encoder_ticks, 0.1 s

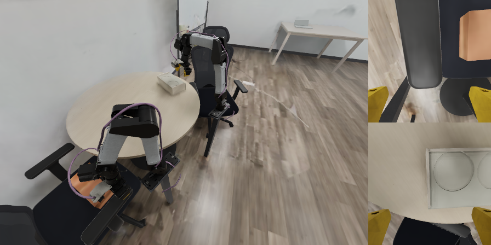R joints -2 106 104 -80 -13 -80, 374 -288 187, 14 21 -97, 97 -20 10, 93. L joints 55 86 29 -22 -6 -39, 113 507 -31, 1 21 -98, 100 9 3, 94. Camera -254 450 660, 42 -53 -74, -77 -64 2
2027,3258,3237,1135,1904,1139,93,2679,3027,2375,1792,1974,1604,94

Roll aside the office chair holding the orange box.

2027,3258,3237,1135,1904,1139,94,2690,3059,2363,1818,1959,1583,94
